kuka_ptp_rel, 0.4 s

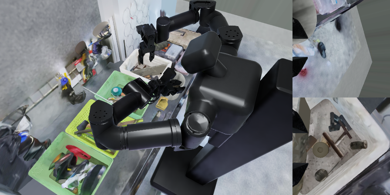R joints -87 -63 90 -115 -167 -1 -84, 437 -248 146, 7 -6 -100, -62 -79 1, 53. L joints 84 145 63 -131 58 5 -21, 144 -138 183, -45 -75 -48, -83 55 -8, 33. Camera 28 504 998, 26 -48 -83, -88 -48 0

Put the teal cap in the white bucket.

R: PTP_REL {A1 -1.95, A2 14.52, A3 0.25, A4 8.61, A5 1.47, A6 9.68, A7 0.21}
R: GRIP(87.5)
L: PTP_REL {A1 -10.98, A2 -21.67, A3 -6.06, A4 -15.18, A5 -0.37, A6 6.44, A7 -1.91}
L: GRIP(33.3)
